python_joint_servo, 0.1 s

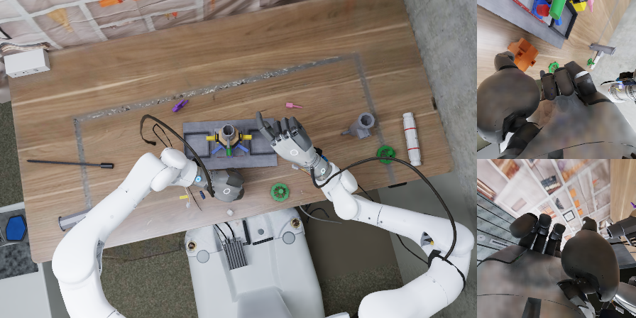R joints -9 -71 -92 -118 -58 -45 -45, 562 -116 293, 94 24 -24, -17 -28 -95, 60, tips -58 -124 241, -55 -198 240, -11 -127 172, 11 -127 167, 23 -134 139. L joints -31 41 105 -95 92 -45 42, 428 22 109, 45 -23 -86, -45 -89 1, 64, tips -81 128 220, -81 207 221, -32 148 127, -13 151 125, 2 166 111. Camera 290 20 1384, 16 -3 -99, -21 -98 0
right.servo_j([-0.155, -1.233, -1.602, -2.060, -1.015, -0.792, -0.779])
right.gripper.move(0.060)
right.move_thumb(-0.058, -0.124, 0.241)
right.move_index(-0.055, -0.198, 0.240)
right.move_middle(-0.011, -0.127, 0.172)
right.move_ring(0.011, -0.127, 0.167)
right.move_little(0.023, -0.134, 0.139)
left.servo_j([-0.540, 0.724, 1.825, -1.650, 1.602, -0.786, 0.734])
left.gripper.move(0.064)
left.move_thumb(-0.081, 0.128, 0.220)
left.move_index(-0.081, 0.207, 0.221)
left.move_middle(-0.032, 0.148, 0.127)
left.move_ring(-0.013, 0.151, 0.125)
left.move_little(0.002, 0.166, 0.111)

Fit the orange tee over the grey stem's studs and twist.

right.servo_j([-0.163, -1.221, -1.564, -2.111, -0.868, -0.798, -0.762])
right.gripper.move(0.062)
left.gripper.move(0.066)
left.move_thumb(-0.081, 0.129, 0.220)
left.move_index(-0.081, 0.206, 0.221)
